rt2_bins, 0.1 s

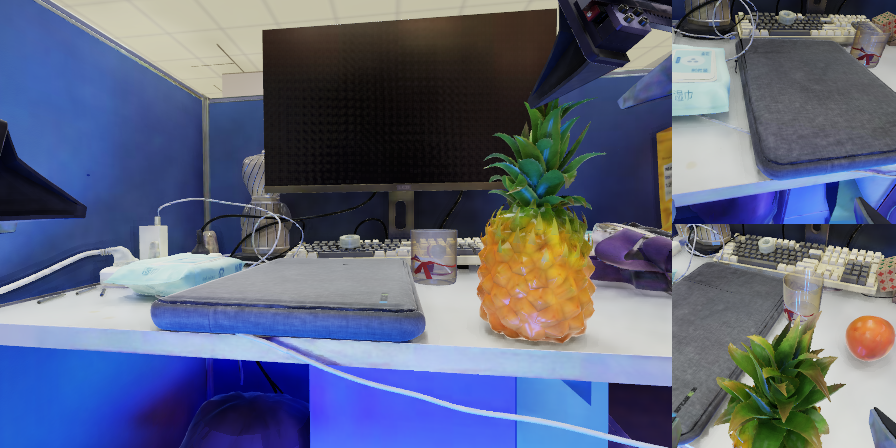R 262 -227 212, 89 26 -37, 28 -96 0, 88. L 238 212 118, 88 -40 -25, -38 -91 13, 88. Camera -34 -21 115, 100 0 -2, 0 -100 -1

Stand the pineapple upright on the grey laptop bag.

0 136 131 127 128 129 128 0 128 128 128 128 128 128 0
